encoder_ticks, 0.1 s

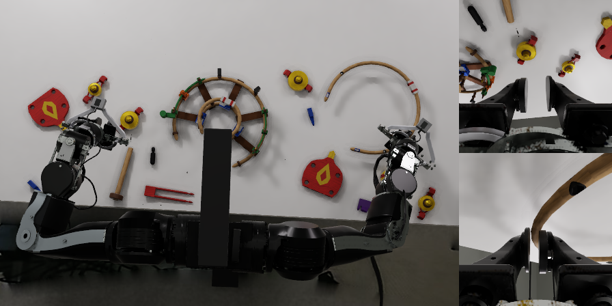R joints 13 46 -20 49 63 -10 -23, 322 -484 34, 52 -40 -75, 60 80 0, 10. L joints 3 -62 5 104 -60 -2 60, 273 314 148, 44 -9 -89, 21 98 1, 25. Camera 10 -17 1560, 15 1 -99, 7 -100 0
2197,2572,1822,2603,2767,1938,1784,10,2084,1339,2104,3237,1360,2028,2731,25

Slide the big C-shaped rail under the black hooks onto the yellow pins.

2168,2597,1835,2661,2780,1914,1766,0,2084,1339,2104,3237,1360,2028,2730,26
